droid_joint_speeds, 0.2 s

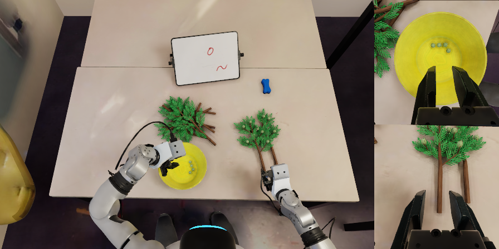R joints 4 -72 5 -24 73 28 -12, 299 -224 61, 79 20 -57, 24 -97 -1, 32. L joints -74 64 -50 -5 -47 61 -55, 304 100 125, 16 -49 -85, -94 -34 2, 22. Camera 59 41 1008, 40 3 -92, 3 -100 -1

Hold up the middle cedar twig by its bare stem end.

[0.04, 0.00, -0.01, 0.00, -0.01, -0.01, 0.01, 0.60, 0.00, 0.00, 0.00, 0.00, 0.00, 0.00, 0.00, 0.73]
